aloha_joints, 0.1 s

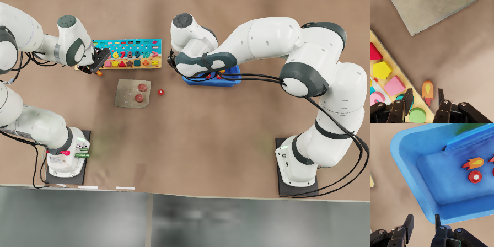R joints 56 26 1 -108 -1 135 71, 347 10 108, 0 0 -100, -23 -97 0, 37. L joints -13 1 -1 -159 0 160 106, 374 433 57, -1 0 -100, -87 50 1, 42. Camera -255 -27 1190, 30 1 -95, 4 -100 0
[-0.230, 0.021, -0.023, -2.775, -0.001, 2.800, 1.858, 0.48, 0.980, 0.458, 0.020, -1.886, -0.023, 2.365, 1.231, 0.42]

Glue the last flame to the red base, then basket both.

[-0.230, 0.021, -0.023, -2.775, -0.001, 2.800, 1.858, 0.47, 1.059, 0.575, 0.030, -1.729, -0.050, 2.322, 1.449, 0.43]
